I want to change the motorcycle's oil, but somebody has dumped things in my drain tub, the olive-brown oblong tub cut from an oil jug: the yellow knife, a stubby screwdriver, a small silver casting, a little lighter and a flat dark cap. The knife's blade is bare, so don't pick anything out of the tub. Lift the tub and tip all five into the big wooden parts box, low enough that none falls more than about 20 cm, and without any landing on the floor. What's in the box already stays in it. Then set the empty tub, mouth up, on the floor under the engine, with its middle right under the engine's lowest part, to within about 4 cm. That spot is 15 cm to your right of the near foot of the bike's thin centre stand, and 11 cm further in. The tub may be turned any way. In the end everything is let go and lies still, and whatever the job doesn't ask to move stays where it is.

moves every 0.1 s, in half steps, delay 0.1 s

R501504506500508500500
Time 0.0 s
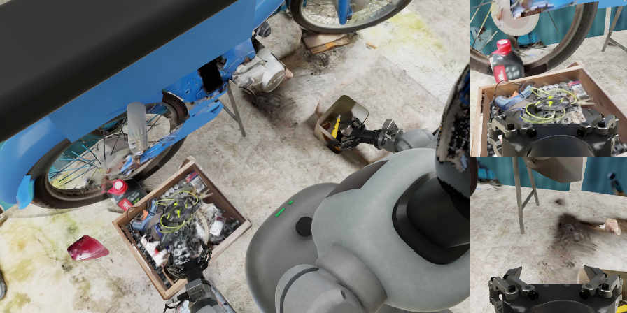C567 R589760385437561547558498581097e669688268 L456756278465558574591501542096e540677163

R500508513498518499500
R496516519497530500493e480512487
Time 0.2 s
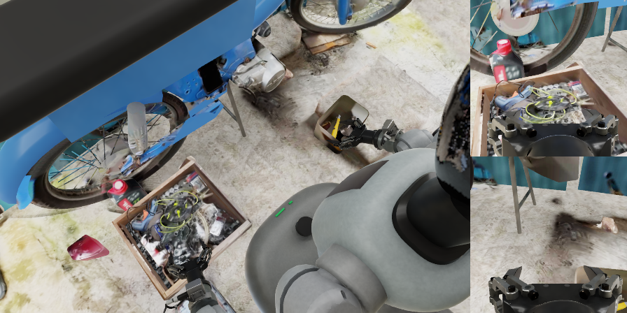C567 R590761386439562550562497579097e668688267 L456756278465558574591501542096e540677163

R492518527497540500493e472518487
R491526528496548499488
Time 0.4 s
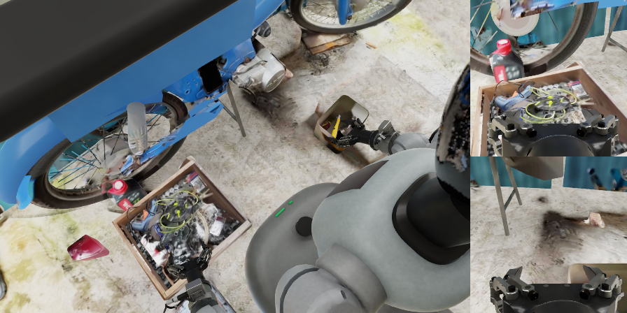C567 R591763389447563557572497570094e665690265 L456756278465558574591501542096e540677163

R488524533496554502491
R488528533496556502488e403554482
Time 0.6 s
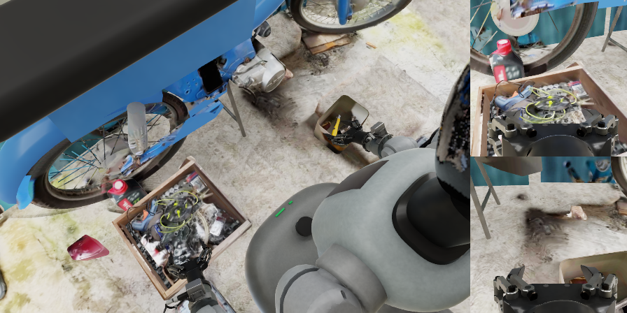C567 R592765393459564565583497555087e658694263 L456756278465558574591501542096e540677163

R488530533496558502492e427548510
R486532532494556501489
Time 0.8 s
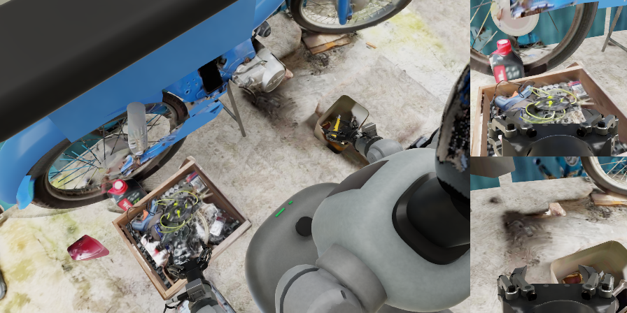C567 R593768398475564572594497535080e649700262 L456756278465558574591501542096e540677163

R484534531494554501492
R485534534496554499489e450554570
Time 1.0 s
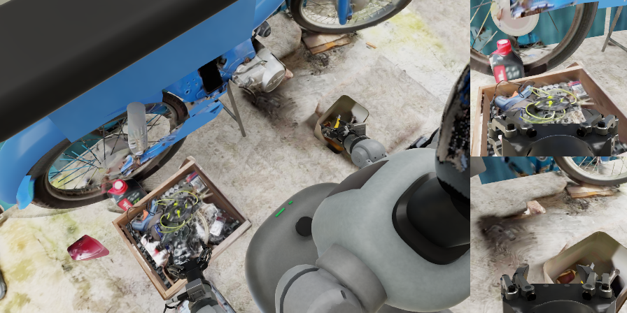C567 R593771402491565575599497514074e642705266 L456756278465558574591501542096e540677163

R485536534496554499492e446554585
R487532538496552499489
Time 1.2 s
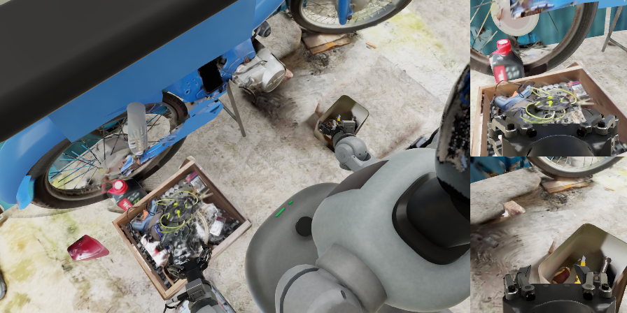C567 R593774405508566574600497493068e636711273 L456756278465558574591501542096e540677163

R490534537496552499492
R491536536496554499488e421536606
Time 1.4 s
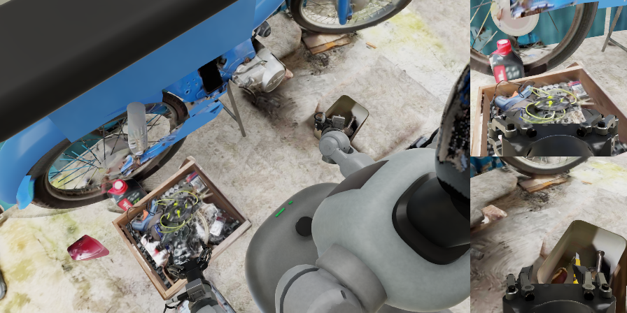C567 R593777410523567571596496473061e628716282 L456756278465558574591501542096e540677163

R492536534494554498492e421526616
R496530535495546496490
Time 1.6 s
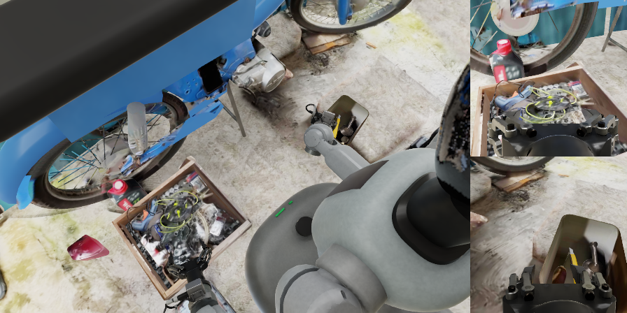C567 R593780413537568563588496453055e620719292 L456756278465558574591501542096e540677163

R497526530497540498494
R501526516497530498494e457500570
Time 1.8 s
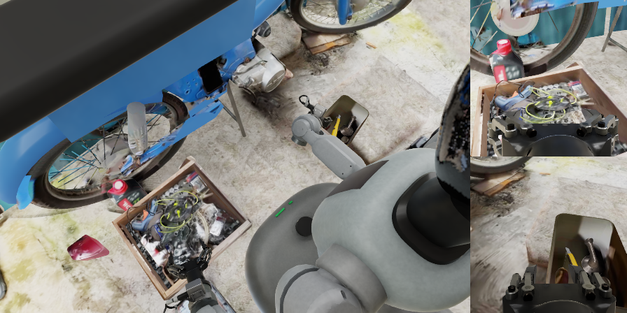C567 R593782417547568556580495440049e612720302 L456756278465558574591501542096e540677163

R499518512497520498500e481498558
R502508507498508496500
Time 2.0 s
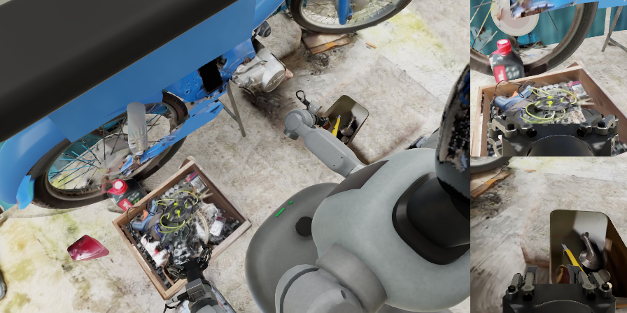C567 R593785418552569550573494432046e608720308 L456756278465558574591501542096e540677163

R499500504
hold
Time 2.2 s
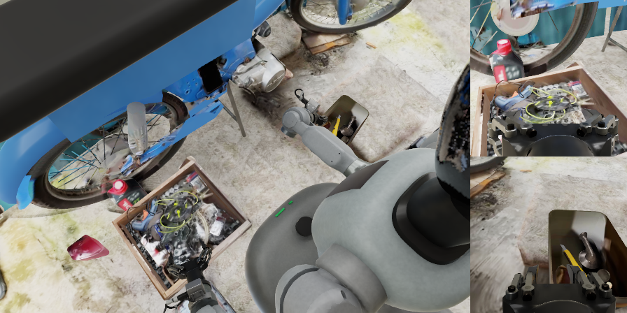C567 R593785419554568549571493430045e607720311 L456756278465558574591501542096e540677163

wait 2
R508512506500500500495
R515522514500500500495
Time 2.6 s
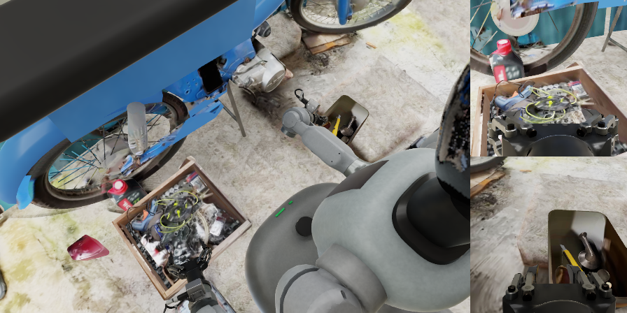C567 R593785419554568549571493430045e607720312 L456756278465558574591501542096e540677163

R528536526500500500489
R536544535500500500491e532496541
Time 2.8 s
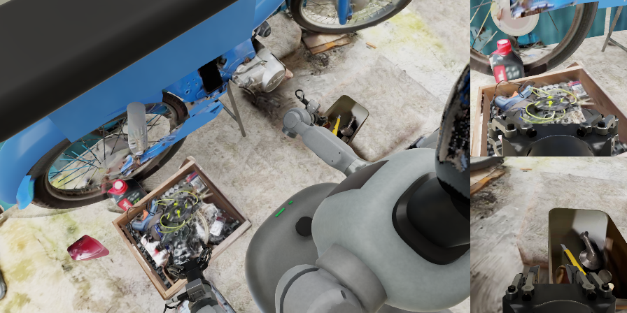C567 R594788420554569549572493431040e608720313 L456756278465558574591501542096e540677163

R540544533498500499487e536496545
R538534536501496496491
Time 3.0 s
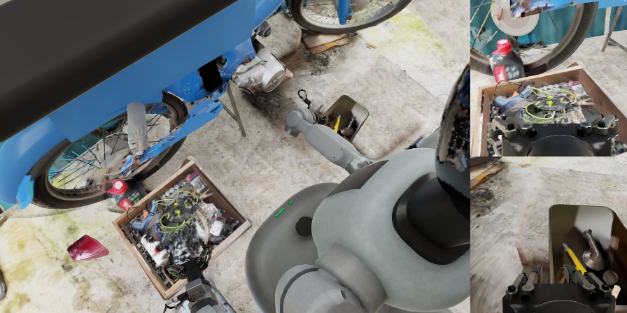C567 R598793423553569548572493430033e610720316 L456756278465558574591501542096e540677163

R522522524501498498493
R513516510
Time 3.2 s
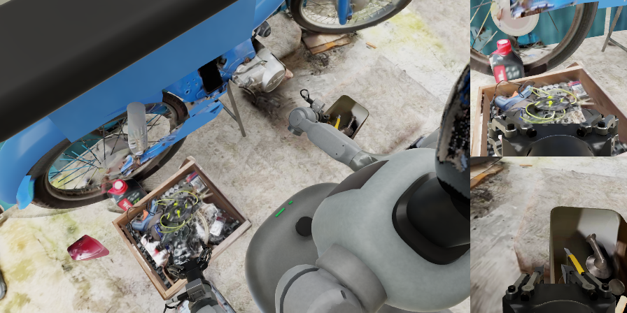C567 R601796426554569549572493431027e613719320 L456756278465558574591501542096e540677163

R502506507500500500474e511498516
R502502504500500500475e510498513
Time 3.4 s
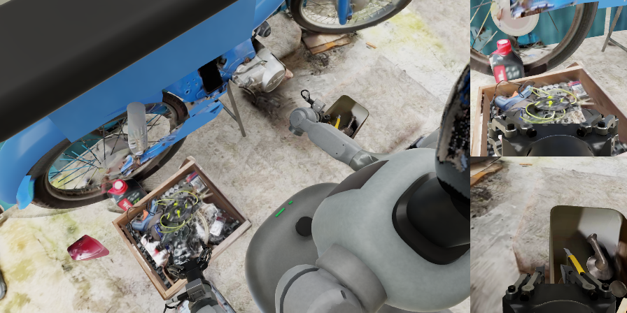C567 R602798427553569549572493431020e613719321 L456756278465558574591501542096e540677163

R502496507501500498486
R503496502
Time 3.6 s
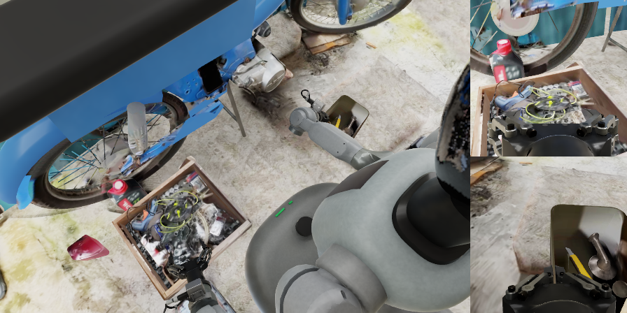C567 R602798427553569549572493431003e614719322 L456756278465558574591501542096e540677163

R503496502
R503496502
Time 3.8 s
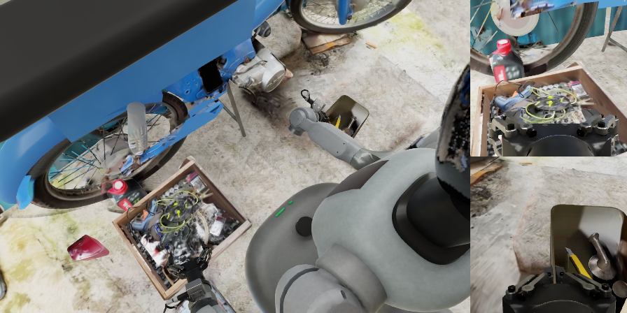C567 R602798427553569549572493431003e614719322 L456756278465558574591501542096e540677163

R503484502
R503470502
R500452507
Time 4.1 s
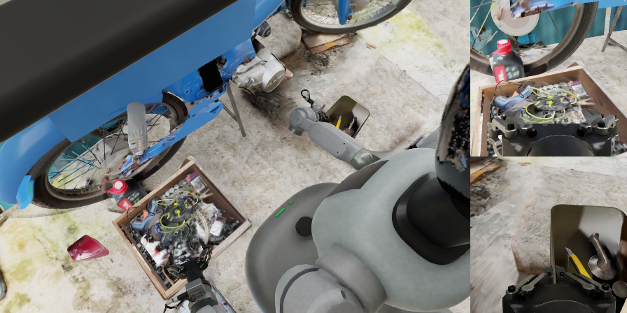C567 R602797426554569548572492431003e614719321 L456756278465558574591501542096e540677163

R500440510
R501448508e524498505
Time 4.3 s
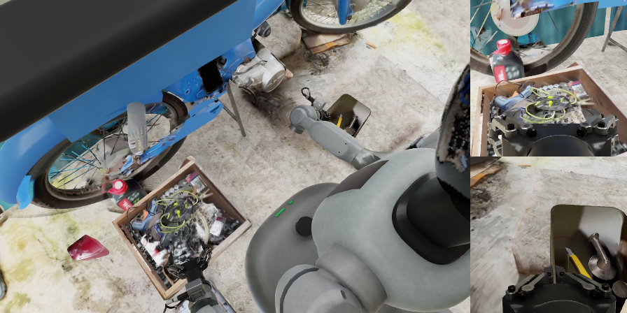C567 R602793426554569548572491431003e615719321 L456756278465558574591501542096e540677163

R501462508e522498507
R503476510
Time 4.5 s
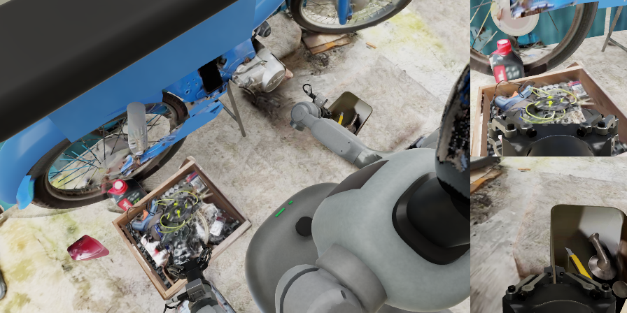C567 R602789426554569548572492431003e617719321 L456756278465558574591501542096e540677163

R500488507
R499494504
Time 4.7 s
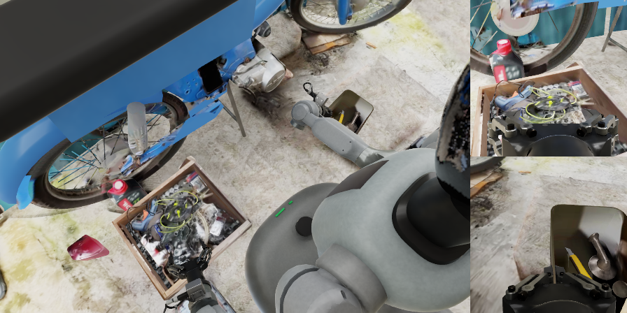C567 R602787427554569548572492431003e618719322 L456756278465558574591501542096e540677163

R500494503
R502494504
R502494504
R501494506
R501494506
R500494503
R500494503
R500496503
R500496503
R500496503
R485492494502490501498
R469488482502482501498
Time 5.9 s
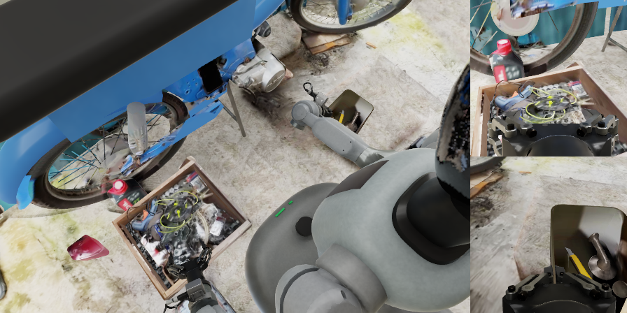C567 R602787427553569549573493432003e618719321 L456756278465558574591501542096e540677163

R438482463502466501498
R416476452502456501498
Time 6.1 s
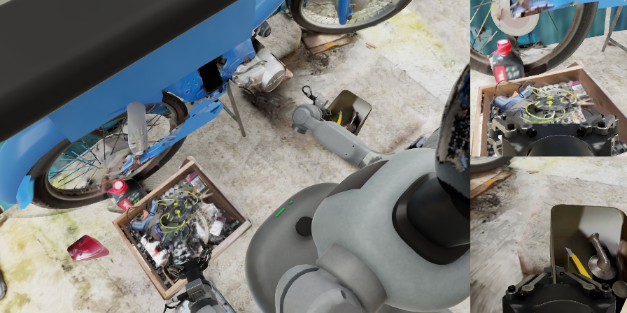C567 R598786424549569553578493438003e621719318 L456756278465558574591501542096e540677163

R397470438502446501498
R389466434503442500498
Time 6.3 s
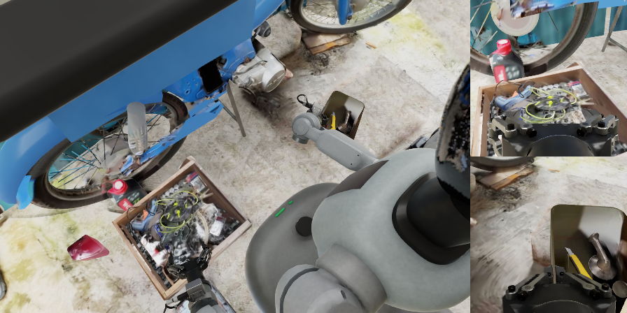C567 R589784418539569561588492452003e626719313 L456756278465558574591501542096e540677163

R387464430502440501498
R386464429502440501498
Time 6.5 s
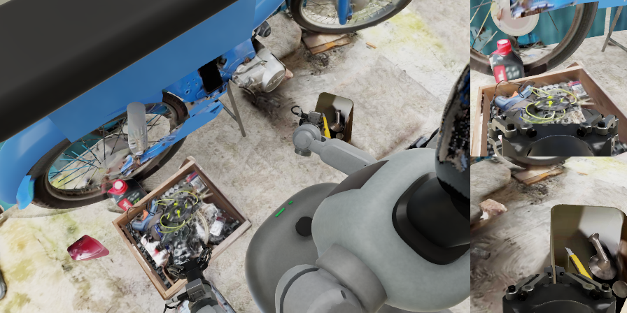C567 R578782411525569568596492472003e632718309 L456756278465558574591501542096e540677163

R391462426503440502498 L492494487
R392462421503440502498 L485490474
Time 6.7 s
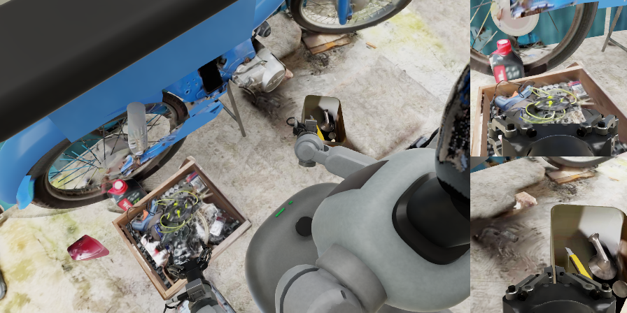C567 R566779403510569571599492493003e638716308 L455756278465558574591501542096e540677163

R399464414502440501498 L470482450
R402464414502440501498 L462478434
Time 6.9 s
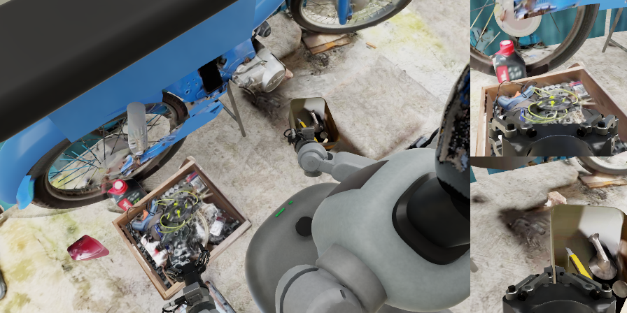C567 R555776395494569572599493515003e644714309 L454755275465558574591501542096e540675162

R404464411502442501498e540480523 L455476424
R407462408502442501498e534480531 L456474422
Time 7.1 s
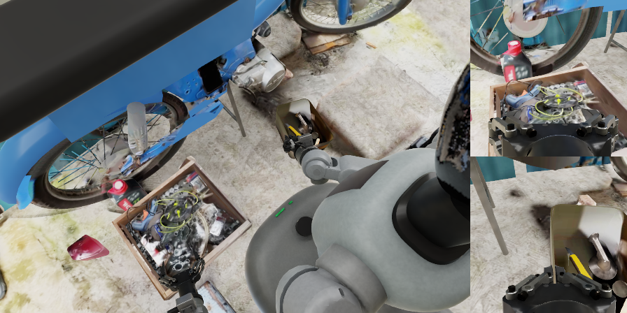C567 R545773386479569569593493536003e649712311 L450752268466558574591501542096e539672160

R410462403500442503498 L454474421
R412460404500442503498 L454474421
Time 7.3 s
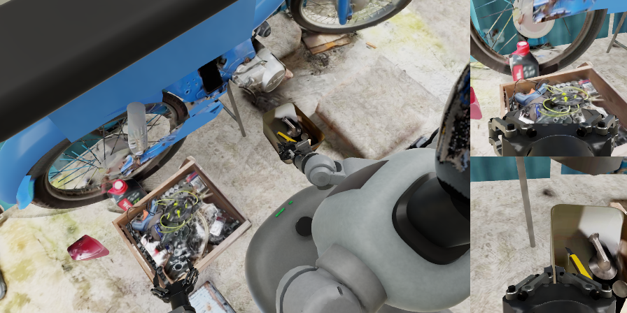C567 R536770375465570563583493555003e652710314 L446749261466558574591501542096e539668158

R411458408502446504498 L454476421
R410456407499448504498 L454476421
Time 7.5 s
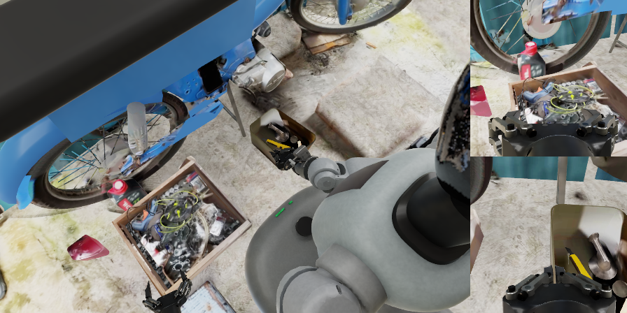C567 R527768365453570554570493571003e654708320 L442746254466558574591501542096e538665157

R405458406496454505498e470498567 L456476425
R402454411492462507498e452506564 L458476429
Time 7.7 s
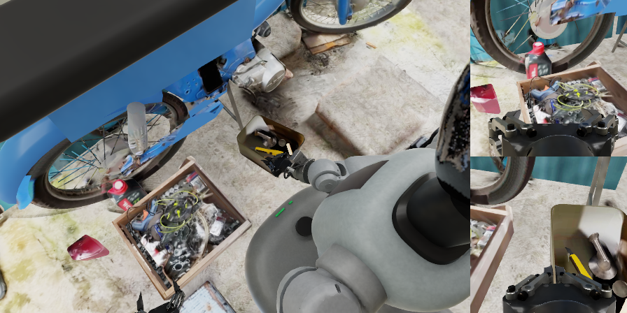C567 R518765355444570543556494582003e652708325 L437743246466558574591501542096e537663156

R398454413488468509498 L468484446
R394454411483474510498 L476490462
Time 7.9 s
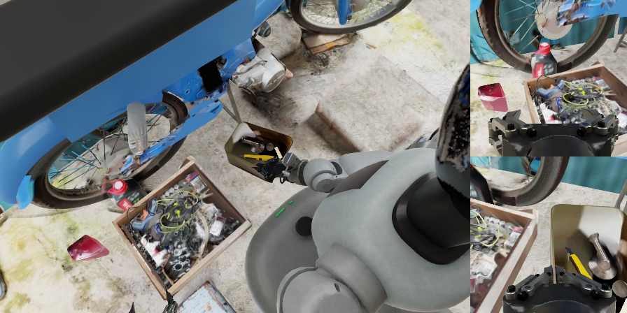C567 R509761346438571533545498589003e647709331 L434741240465558574591501542096e536661155

R389452414480480510498 L490496483
R386450419477486510498e398514546 L496498492
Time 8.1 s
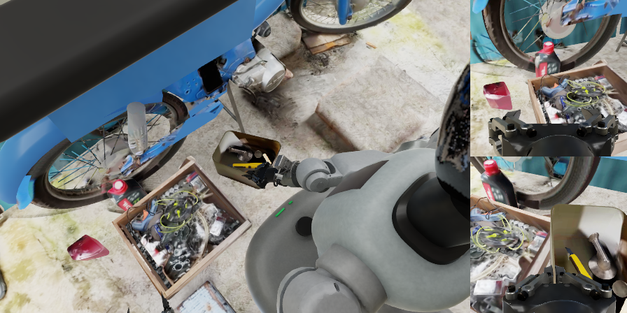C567 R500758336434572523537505593003e639711334 L432740237465558574591501542096e536660155

R385450424476490512498
R385452424474494511498
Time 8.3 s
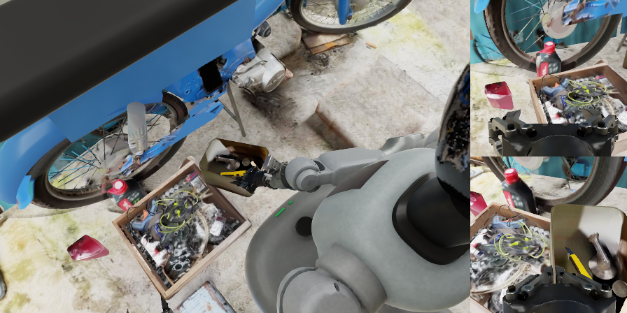C567 R489754329431571514533514593003e630712337 L432740237465558574591501542096e536660155

R386452419470498510498e391516488
R380446423470498510498e388510486
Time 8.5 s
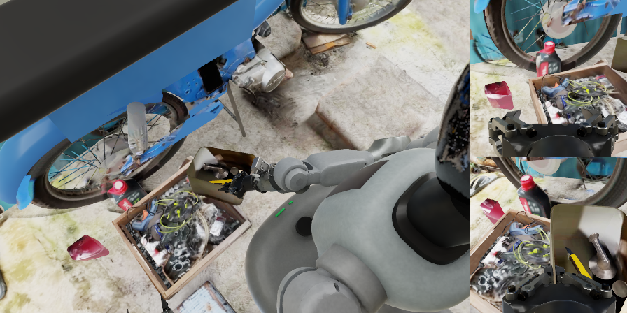C567 R479751321430571506531524592003e620714336 L432740237465558574591501542096e536660155

R395452434476498509498
R409458442478500509498
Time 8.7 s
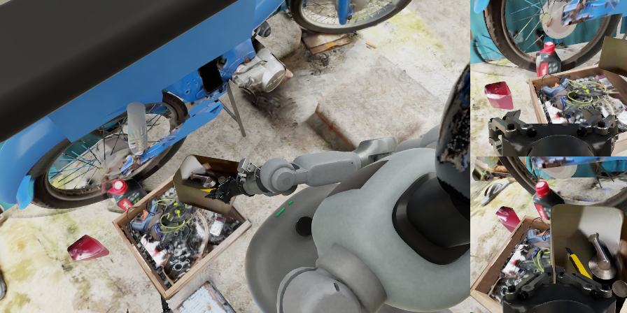C567 R468747314428569498530533590003e610715335 L432740237465558574591501542096e536660155

R433466460482500507498e440490510
R450470473488500506498e454484531
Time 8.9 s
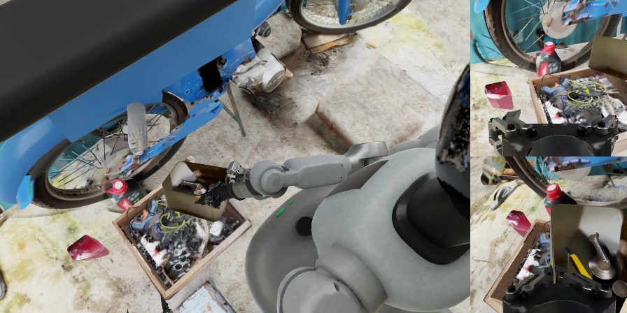C567 R461745308427568493529540587003e603715334 L432740236465558574591501542096e536660155

R474480491
R489490492
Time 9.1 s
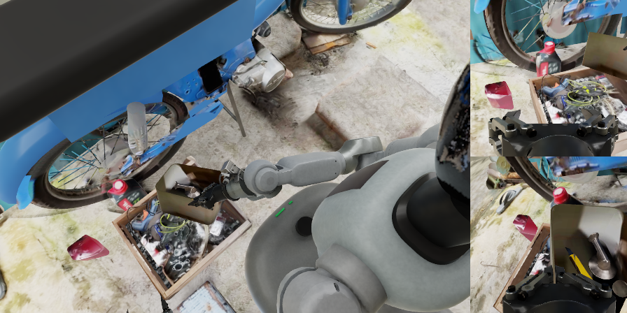C567 R457743307426567492529542586003e599714336 L432740236465558574591501542096e536660155

R492486491
R492484494
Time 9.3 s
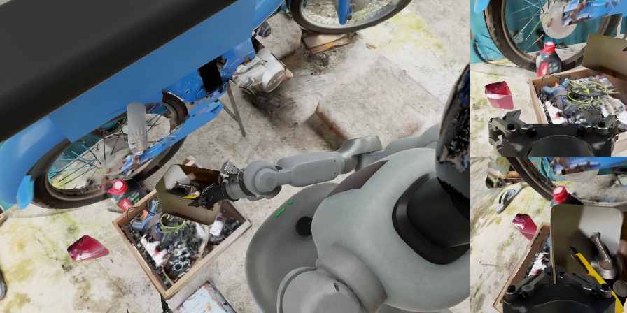C567 R457744307427567492529542586003e599713337 L432740236465558574591501542096e536660155

R490484493
R490484493
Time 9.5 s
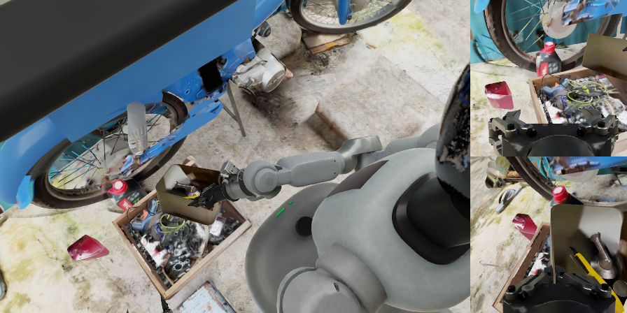C567 R457744307427567492529542586003e599713337 L432740236465558574591501542096e536660155

R490484493
R490484493
R490484493
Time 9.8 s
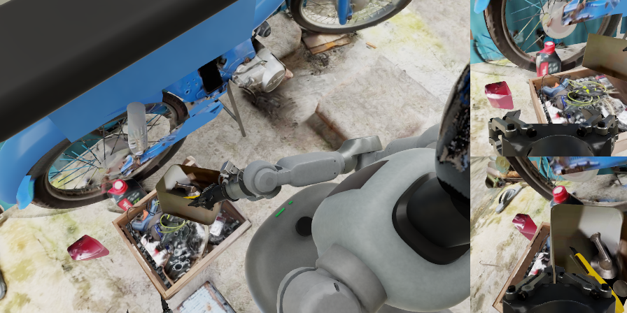C567 R457744307426567492529542586003e599713336 L432740236465558574591501542096e536660155

R494486495
R497490498
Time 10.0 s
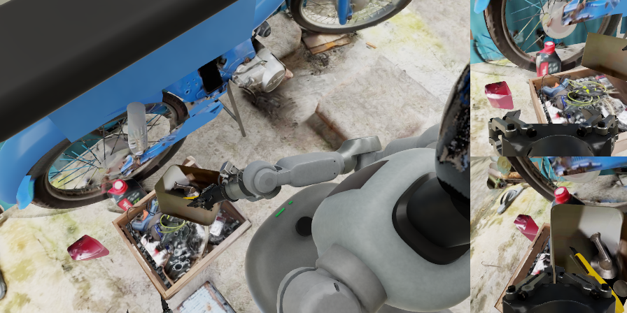C567 R457743306426567492529543586003e599713336 L432740236465558574591501542096e536660155

R497492500
R497494500
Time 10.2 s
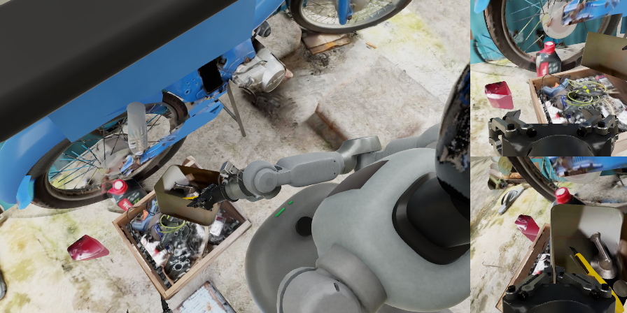C567 R457743306426567491529543586003e598713336 L432740236465558574591501542096e536660155

R497494500
R497494500
R497494500
R497496500
hold
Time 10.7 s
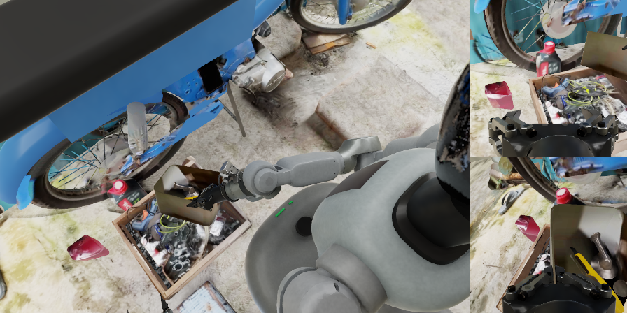C567 R457742306426566491528543586003e598713336 L432740236465558574591501542096e536660155

hold
hold
R494496501490502503498
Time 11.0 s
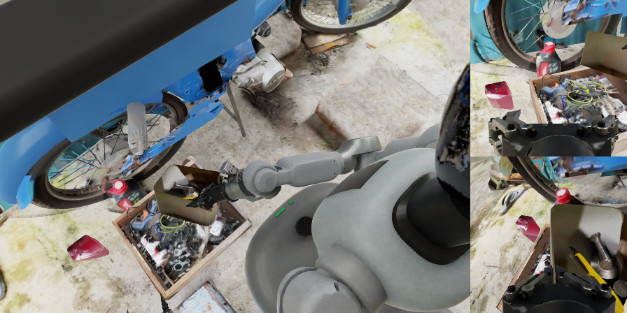C567 R456742306426566491528543586003e598713336 L432740236465558574591501542096e536660155

R490494500480502503498
R489494502468504503498e507488530
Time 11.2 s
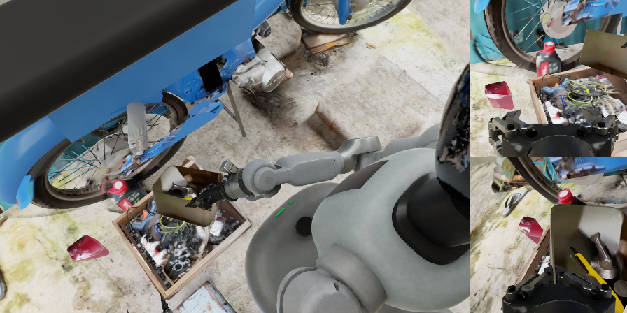C567 R455741305424564488528548583003e598713337 L432740236465558574591501542096e536660155

R485496504456508505498e511486536
R481494508454508505498
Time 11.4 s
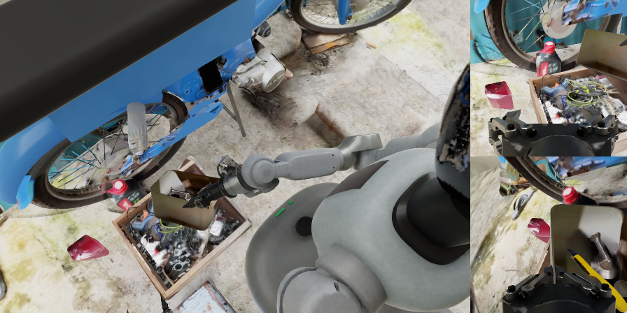C567 R453739304423561480528560575003e599713339 L432740236465558574591501542096e536660155

R480496507451508506498
R481498508448510506498e513498510
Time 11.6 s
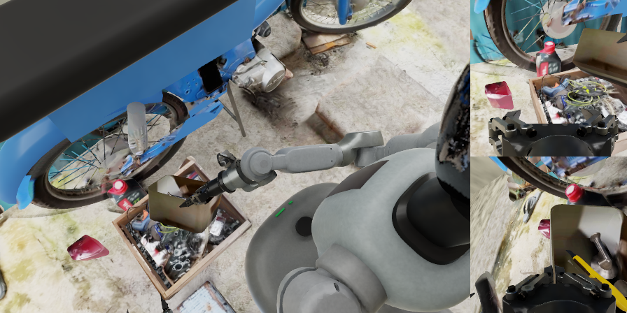C567 R451737304421554472528573563003e600712340 L432740236465558574591501542096e536660155

R484504508446510505498e512494517
R488510509449510504498
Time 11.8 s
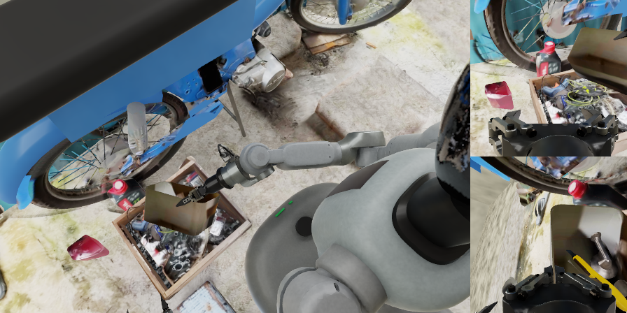C567 R449736304418545465527585546003e601712340 L432740236465558574591501542096e536660155

R490514510450510503498
R491512506448510503498e507502498
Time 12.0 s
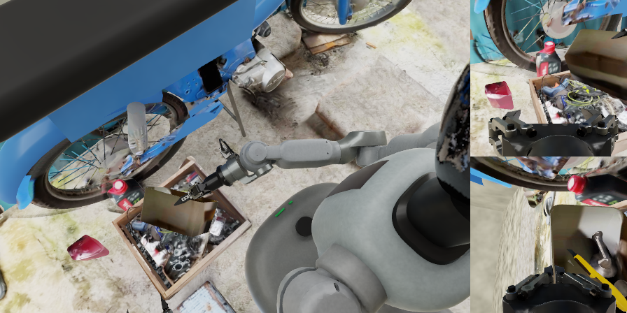C567 R447737305416537460527592529003e602712341 L432740236465558574591501542096e536660155

R489506502446510505498e504498505
R496512502455508504498
